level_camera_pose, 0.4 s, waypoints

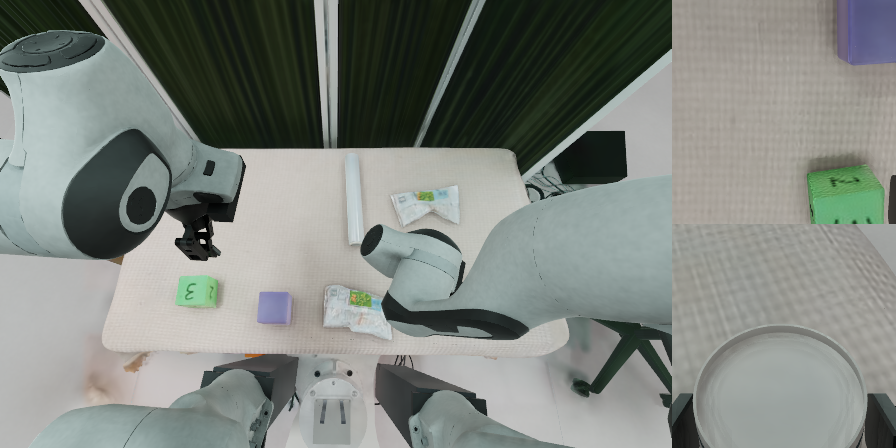R 310 708 85, 73 62 -28, -35 0 -94, 64. L -207 468 184, 0 100 -4, -6 -4 -100, 85. Camera 766, 0 92 38, 100 -1 0
R577677271573562472465500406064 L448617296500600496494496400085

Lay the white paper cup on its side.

R577678272573562473465500406063
